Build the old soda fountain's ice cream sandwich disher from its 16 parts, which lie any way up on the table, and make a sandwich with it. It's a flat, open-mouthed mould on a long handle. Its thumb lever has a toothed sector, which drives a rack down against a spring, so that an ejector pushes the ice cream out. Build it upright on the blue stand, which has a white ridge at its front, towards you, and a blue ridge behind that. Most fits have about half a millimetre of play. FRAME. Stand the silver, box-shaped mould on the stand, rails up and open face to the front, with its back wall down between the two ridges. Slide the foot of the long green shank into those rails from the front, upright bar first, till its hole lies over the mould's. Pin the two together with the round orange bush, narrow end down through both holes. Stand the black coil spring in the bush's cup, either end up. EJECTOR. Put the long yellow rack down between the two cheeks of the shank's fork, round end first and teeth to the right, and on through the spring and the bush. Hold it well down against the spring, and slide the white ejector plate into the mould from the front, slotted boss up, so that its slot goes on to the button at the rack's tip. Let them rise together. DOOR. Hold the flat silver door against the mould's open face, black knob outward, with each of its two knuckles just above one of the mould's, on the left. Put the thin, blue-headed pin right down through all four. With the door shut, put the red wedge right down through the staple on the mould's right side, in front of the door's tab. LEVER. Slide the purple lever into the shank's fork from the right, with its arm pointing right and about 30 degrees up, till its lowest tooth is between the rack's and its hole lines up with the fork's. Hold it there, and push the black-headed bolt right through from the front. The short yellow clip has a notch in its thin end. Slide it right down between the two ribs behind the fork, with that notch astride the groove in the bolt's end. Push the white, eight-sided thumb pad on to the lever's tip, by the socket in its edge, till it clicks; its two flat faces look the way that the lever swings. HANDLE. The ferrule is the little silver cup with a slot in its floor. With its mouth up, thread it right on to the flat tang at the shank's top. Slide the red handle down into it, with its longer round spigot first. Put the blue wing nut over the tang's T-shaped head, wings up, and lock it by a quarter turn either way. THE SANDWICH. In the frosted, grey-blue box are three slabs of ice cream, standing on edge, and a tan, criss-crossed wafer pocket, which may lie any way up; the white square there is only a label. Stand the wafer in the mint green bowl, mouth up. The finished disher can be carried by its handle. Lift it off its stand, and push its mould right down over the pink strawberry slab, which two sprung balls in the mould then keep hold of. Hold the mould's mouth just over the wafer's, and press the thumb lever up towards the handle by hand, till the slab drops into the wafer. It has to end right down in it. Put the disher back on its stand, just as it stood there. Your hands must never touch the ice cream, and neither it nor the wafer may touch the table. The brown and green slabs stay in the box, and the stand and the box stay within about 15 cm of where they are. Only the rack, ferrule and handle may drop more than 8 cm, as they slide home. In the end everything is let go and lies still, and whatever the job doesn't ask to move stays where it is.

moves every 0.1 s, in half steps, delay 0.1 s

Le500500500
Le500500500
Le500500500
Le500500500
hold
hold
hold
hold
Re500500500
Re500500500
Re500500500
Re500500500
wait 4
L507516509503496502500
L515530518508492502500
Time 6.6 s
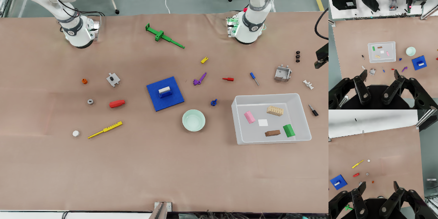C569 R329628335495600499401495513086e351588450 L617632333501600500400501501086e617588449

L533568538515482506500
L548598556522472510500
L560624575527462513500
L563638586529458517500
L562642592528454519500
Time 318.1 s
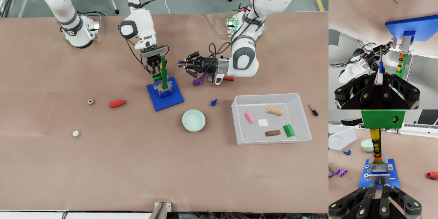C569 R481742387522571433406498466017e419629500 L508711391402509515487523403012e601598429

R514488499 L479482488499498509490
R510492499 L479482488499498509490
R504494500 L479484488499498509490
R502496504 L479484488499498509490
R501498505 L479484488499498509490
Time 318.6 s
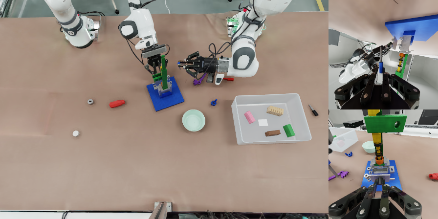C569 R483741386524570433406499466017e419629500 L508711391402509515487523403012e601598429

R501498505 L479484488499498509490
R501498505 L479482488499498509490
R501498505 L484486488498496508490
R501498505 L489492491499498506490
R501498505 L495494492
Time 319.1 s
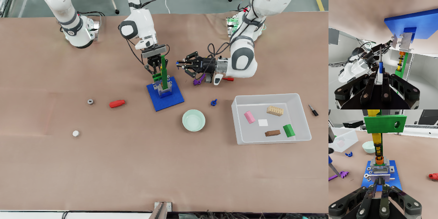C569 R483741386524570433406499466017e419629499 L506709390401507515487522403012e601598428

R501498505 L497494494
R500498504 L497494494
L497494494
L499494495
L499494495
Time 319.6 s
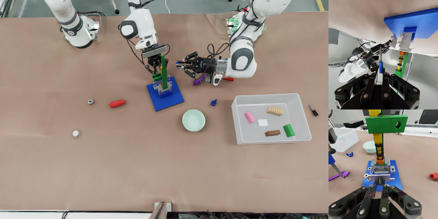C569 R483740386525570433406500465017e419628499 L505709390401506515487522403012e601599428

R496500502 L500496496
R496502502 L500496496
R495502501 L500496496
R495502501 L500496496
R495502501
R495502501
R495502501
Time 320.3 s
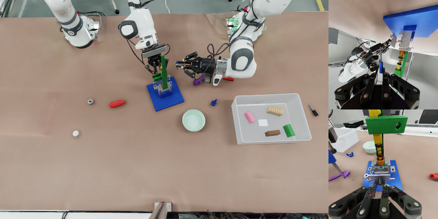C569 R483740386525570433406500465017e418628499 L505709389401505515487521403012e601599428

R496502502
R496502502
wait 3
R500500500
hold
R502500497502500497490
R502500492
R504502489501500494490
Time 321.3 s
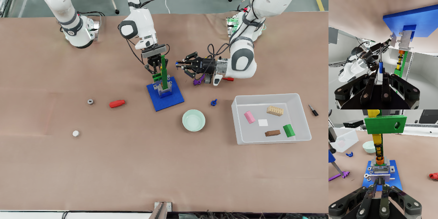C569 R483740386525570434406501466017e419627498 L505709389401505514487522403012e601599428

R504502489502498492490
R506504490502498492490
R506504490504498493490
R507504492503498495490
R508502495
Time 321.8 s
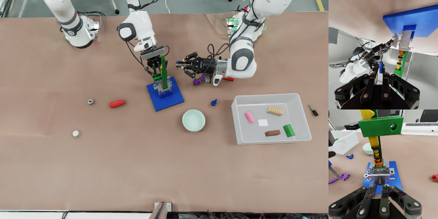C569 R483740383528570434406505465017e420626494 L505709389401505514487522403012e601599428

R508502498
R507504500
R506504501
R506504501
R506504501
R507504500
R507504500
R505504499
R505502499
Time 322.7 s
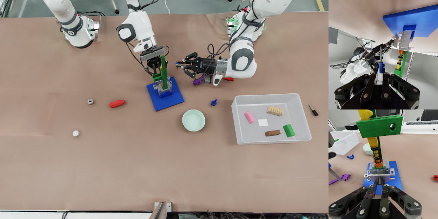C569 R484740384529570435407506465017e420626493 L505709389401505514487521403012e601599428

R505502499
R505502499
R505502499
R505502499
R504502498
R505502496
R505500496
R504500498
R504500498
hold
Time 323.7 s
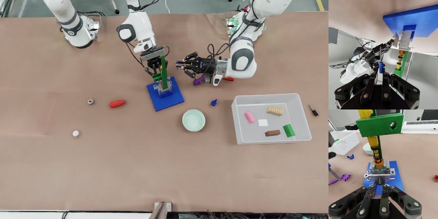C569 R484741383529570435407506465017e420626492 L505709389401505514487521403012e601599428

hold
R503500495
R504500493
R504500489
R506500485
R507500483
R508500482
R508500482
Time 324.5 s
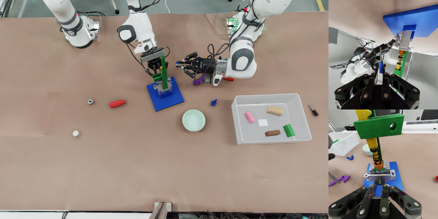C569 R485740381529570435406507465017e420626491 L505709389401505514487521403012e601599428

R507500483497498505490
R505502487496498507490
R506504490496498511490
R503504490496498511490
R502504489496498511490
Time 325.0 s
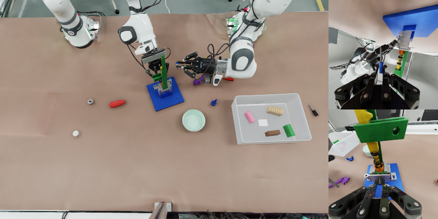C569 R486740380529570435407506465017e421626489 L505709389401505514487521403012e601599428

R500504488494500510490
R498502487494500510490
R498502487495500509490
R498502487493500508490
R498502487493500508490
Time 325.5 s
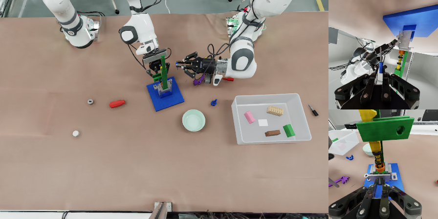C569 R486740380528571435407504464017e421626489 L505709389401505514487522403012e601599428

R498502487493500508490
R498502487493500508490
R498502487493500508490
R498502487493500508490
R499500490494500506490
R500500496
hold
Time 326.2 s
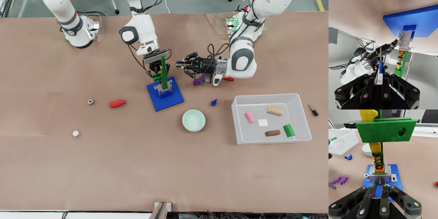C569 R486740378526570434407501464017e422627490 L505709389401505514487522403012e601599428

hold
hold
hold
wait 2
L498498496497498501490
L495498492495494501490
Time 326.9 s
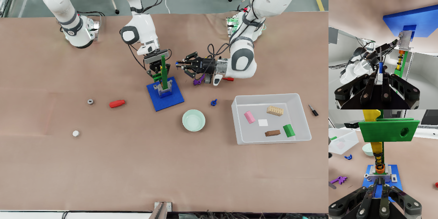C569 R486740378526570434407500463017e422628491 L505709389401505514487521403012e601599428

L489494484491488504490
L480490474488484505490
L474486469485480505490
L473486468484478507490
L471486467484478504490
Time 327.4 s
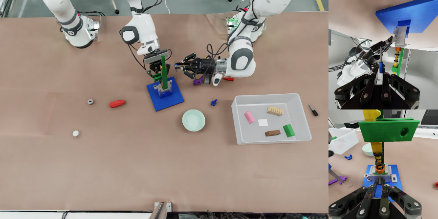C569 R486740378526570434407500463017e422628491 L503707385400502506494513401012e600599428

L470488468484478504490
L472492469485478503490
L473496470486480501490
L478508478489484498490
L482516483492488498490
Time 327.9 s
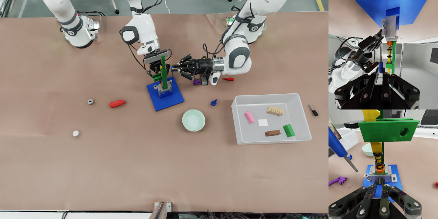C569 R486740378526570434407500464017e422628491 L499704380400498494506502400012e599599428

L488522488497490498490
L489526491499494497490
L490524494
L490520494
L489514491
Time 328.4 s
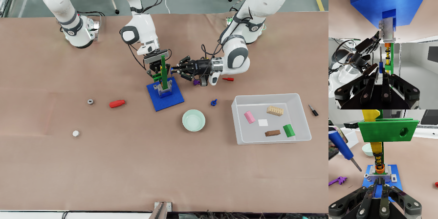C569 R486740378526570434407500464017e422628491 L499707380400498492508501400012e598600427

L489510491
L487508490
L487506490
L487506490
L487506490
L487506490
L487506490
L489508491
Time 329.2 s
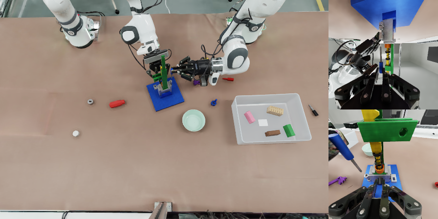C569 R486740378526570433407500464017e422628491 L499707379400498491509501400012e598600427

L490508494
L492506493
L495504492
L497504494
L497504494
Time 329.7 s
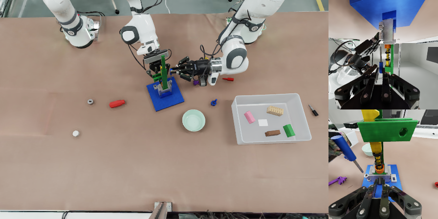C569 R486740378526570433407500464017e422628491 L498708379400499491509501400012e598601426

L497504494
L497504494
L497504494
L496502495
L498502496
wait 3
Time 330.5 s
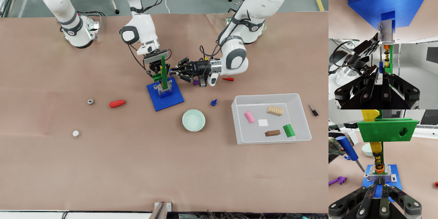C569 R486740378526570433407500464017e422628491 L498708378400499491509501400012e597601426

hold
L499502502
L499504502
L499506502
L500510500
L500510500
L500510500
L500510500
L501508498
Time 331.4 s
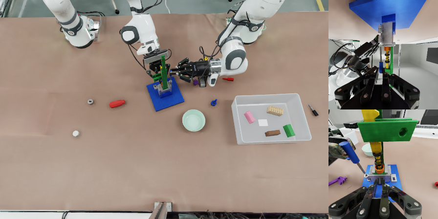C569 R486740378526570433407500464017e422628491 L498710379400500491509501400012e597602425

L501506498
hold
hold
hold
hold
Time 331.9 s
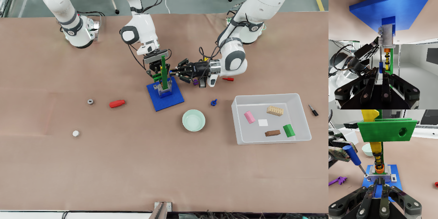C569 R486740378526570433407500464017e422628491 L497711378400500491509501400012e597602424

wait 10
L501502503
hold
L501504503
L502506501499500502490
L502506501
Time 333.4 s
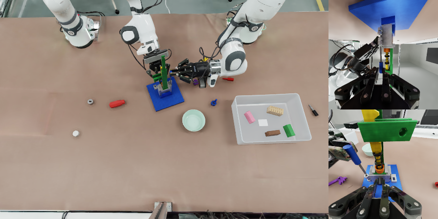C569 R486740378526570433407500464017e422628491 L498711378400499491509501400012e596603424

L502506501
L500506500
hold
hold
hold
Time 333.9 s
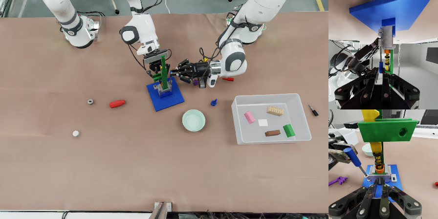C569 R486740378526570433407500464017e422628491 L498712378400498490510500400012e596604422

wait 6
L500502500
L500504500
L500506500
L500506500
L500508500
L500508500
L500506500
L500506500
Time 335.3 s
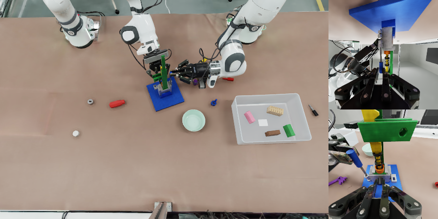C569 R486740378526570433407500464017e422628491 L498713379400498490510501400012e596604422

L500504500
hold
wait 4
L501506498
L501508498
L501512498
